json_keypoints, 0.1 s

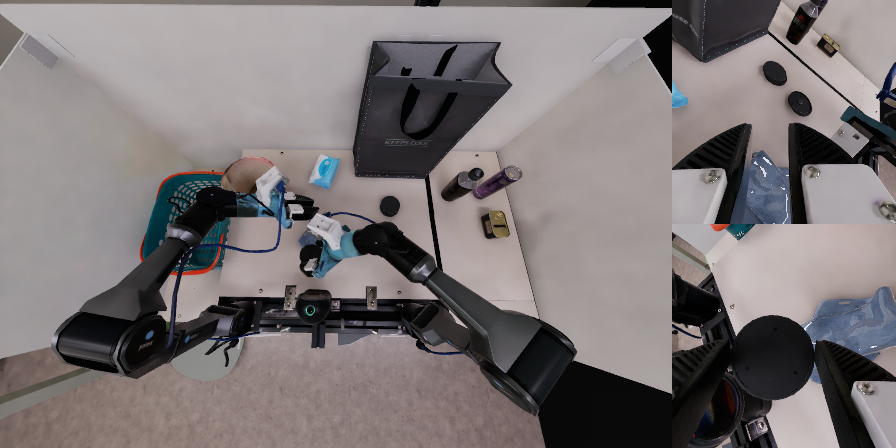R 179 43 143, -6 65 -76, 80 -42 -42, 73. L 311 47 180, 18 -84 -51, -77 -44 45, 29. Camera 110 -25 690, 28 0 -96, 1 -100 0
{"right": {"points": [185.6, -35.5, 233.4, 141.5, 62.3, 162.2, 216.5, 23.0, 122.9]}, "left": {"points": [288.8, 147.9, 240.8, 292.0, 36.3, 190.6, 329.6, 57.9, 168.5]}}

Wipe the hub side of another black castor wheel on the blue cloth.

{"right": {"points": [178.0, -42.0, 214.7, 141.9, 38.3, 125.0, 210.2, 13.1, 106.4]}, "left": {"points": [292.9, 135.3, 209.8, 284.9, 28.8, 149.9, 324.2, 48.1, 129.9]}}
